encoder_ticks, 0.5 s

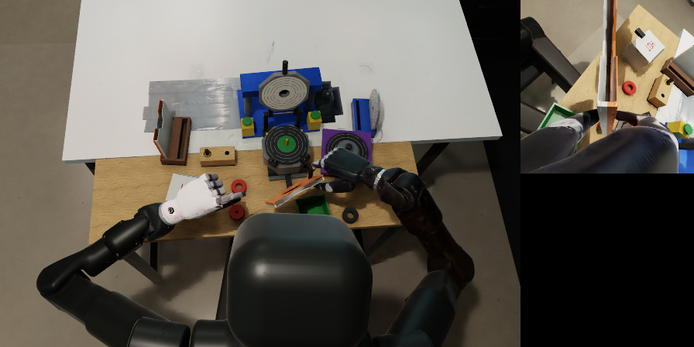R joints -42 -38 19 -22 -12 13 52, 394 -71 198, -15 69 -71, 75 55 37, 12, tips -19 89 180, -20 123 189, -27 87 128, -44 92 126, -64 97 121. L joints -29 55 -43 -23 42 -15 37, 324 94 247, 33 -88 -36, -1 -38 92, 23, tips -2 103 163, -4 152 168, 13 111 115, 30 104 112, 46 110 111. Camera -16 42 1180, 40 1 -92, 5 -100 1
1572,1618,2260,1793,1909,2194,2643,12,-19,89,180,-20,123,189,-27,87,128,-44,92,126,-64,97,121,1721,2676,1563,1784,2528,1872,2468,23,-2,103,163,-4,152,168,13,111,115,30,104,112,46,110,111

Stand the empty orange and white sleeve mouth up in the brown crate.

1572,1618,2260,1793,1913,2194,2644,0,-19,89,180,-20,122,189,-27,87,128,-44,92,126,-64,97,121,1696,2699,1532,1794,2848,1953,2616,29,-2,103,163,-4,151,168,13,111,115,30,104,112,46,110,111
